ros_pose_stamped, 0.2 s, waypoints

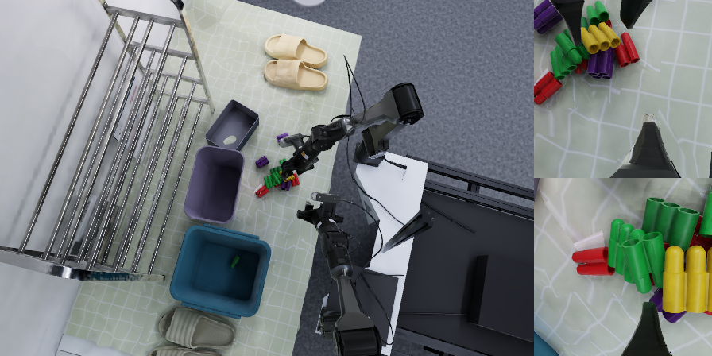R 242 -138 65, 24 34 -91, -72 -56 -40, 56. L 146 -34 130, 27 -55 -79, -96 -18 -21, 44. Camera 239 219 1309, 6 -25 -97, -97 -26 0
right_pose: {position: {x: 0.2421, y: -0.1376, z: 0.0653}, orientation: {x: -0.882, y: 0.420, z: -0.036, w: 0.212}}
right_gripper: {position: 0.0564}
left_pose: {position: {x: 0.1456, y: -0.0344, z: 0.1298}, orientation: {x: 0.706, y: -0.630, z: 0.301, w: 0.122}}
left_gripper: {position: 0.0445}

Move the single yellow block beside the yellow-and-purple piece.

right_pose: {position: {x: 0.2456, y: -0.1311, z: 0.0404}, orientation: {x: -0.881, y: 0.422, z: -0.039, w: 0.211}}
right_gripper: {position: 0.0567}
left_gripper: {position: 0.0447}
